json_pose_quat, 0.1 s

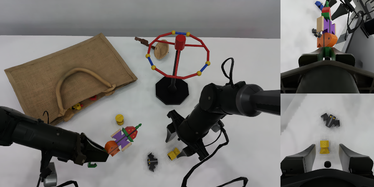R 233 -78 72, -13 32 -94, 83 56 8, 44. L 182 115 143, -6 -79 -61, -64 -44 63, 17. Camera 4 1 698, 54 4 -84, 3 -100 -2
{"right": {"position": [0.233, -0.078, 0.072], "rotation": [0.135, -0.456, -0.872, -0.114], "gripper": 0.044}, "left": {"position": [0.182, 0.115, 0.143], "rotation": [0.423, 0.840, -0.316, 0.126], "gripper": 0.017}}

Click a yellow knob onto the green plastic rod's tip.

{"right": {"position": [0.231, -0.079, 0.071], "rotation": [0.140, -0.455, -0.873, -0.106]}, "left": {"rotation": [0.423, 0.840, -0.316, 0.125], "gripper": 0.001}}
